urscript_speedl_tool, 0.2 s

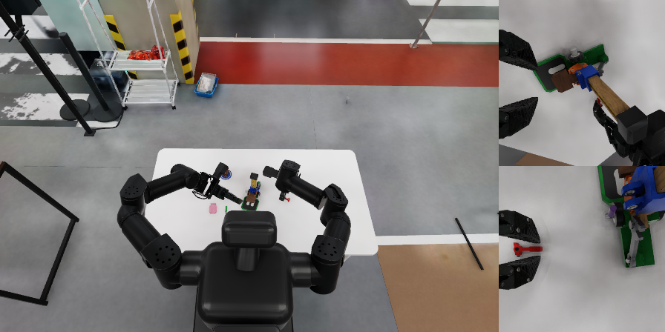R 197 1370 683, 0 100 0, 42 0 91, 22. L -43 1287 621, 66 75 3, 59 -50 -64, 44. Camera 1384, 1 84 54, 100 -1 0

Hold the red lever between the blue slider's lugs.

speedl(in_tool([0.000, -0.002, -0.001, 0.00, -0.01, 0.04]), a=5) # right
rq_move(255) # right
speedl(in_tool([0.000, 0.000, 0.000, 0.00, 0.00, 0.00]), a=5) # left
rq_move(135) # left
